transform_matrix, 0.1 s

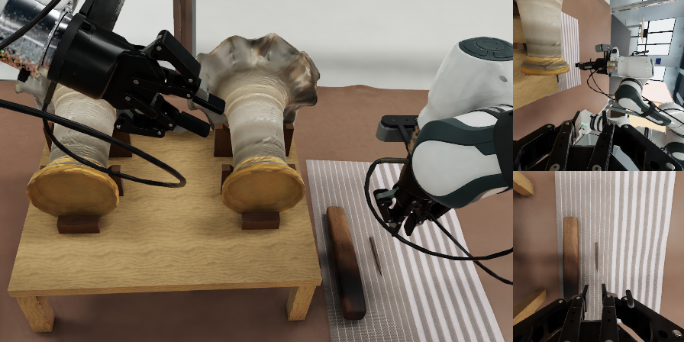R 472 -363 141, 0 0 -100, 3 -100 0, 23. L 436 -36 411, -15 -90 -42, 0 -42 91, 36. Camera -13 -26 812, 67 -11 -74, -7 -99 9
right matrix: 1.000 0.025 -0.005 0.472 0.025 -1.000 -0.005 -0.363 -0.005 0.005 -1.000 0.141; gripper: 0.023
left matrix: 0.989 0.004 -0.147 0.436 -0.131 -0.425 -0.896 -0.036 -0.066 0.905 -0.419 0.411; gripper: 0.036

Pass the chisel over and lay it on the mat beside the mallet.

right matrix: 1.000 0.024 -0.008 0.474 0.024 -1.000 -0.002 -0.362 -0.008 0.002 -1.000 0.138
left matrix: 0.989 0.005 -0.148 0.436 -0.132 -0.424 -0.896 -0.036 -0.067 0.906 -0.419 0.411
